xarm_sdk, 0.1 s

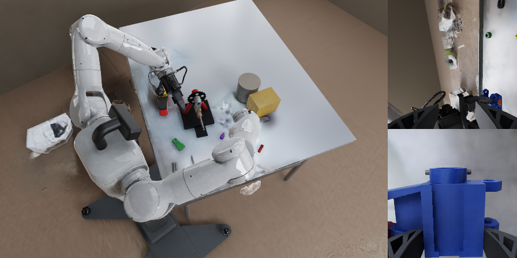R 472 -123 86, -3 4 -100, -98 20 4, 47. L 339 102 270, -10 -91 -41, 16 39 -91, 42. Camera -6 -449 1199, 30 41 -86, 81 -59 0
right.set_servo_cartesian([472.2, -123.2, 85.8, 177.9, 1.9, -101.8])
right.set_gripper_position(441)
left.set_servo_cartesian([339.5, 102.0, 269.9, -114.2, 5.9, 170.8])
left.set_gripper_position(401)

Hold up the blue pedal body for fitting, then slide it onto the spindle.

right.set_servo_cartesian([471.6, -120.4, 101.0, 176.2, 5.4, -102.4])
right.set_gripper_position(12)
left.set_servo_cartesian([342.5, 95.9, 271.2, -111.7, 3.0, 172.4])
left.set_gripper_position(407)
